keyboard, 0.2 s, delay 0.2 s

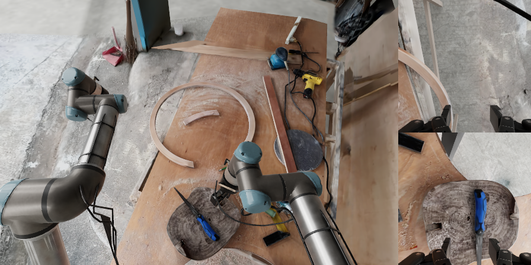R 84 917 275, -21 97 -16, -76 -26 -60, 57. L -414 929 744, 19 94 30, -92 7 38, 57. Camera 1151, 0 84 54, 100 0 0

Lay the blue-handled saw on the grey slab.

R> x1
